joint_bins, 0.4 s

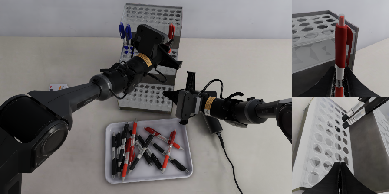R joints 14 127 -56 -57 -49 -24, 422 -38 75, 46 80 -39, 74 -10 66, 0. L joints -32 125 -84 4 -21 -5, 526 -31 201, 81 -53 -24, -55 -84 -1, 10. Camera 12 5 718, 52 4 -85, 4 -100 -2

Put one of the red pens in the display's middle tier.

128 129 127 126 127 129 0 128 130 130 128 125 128 0
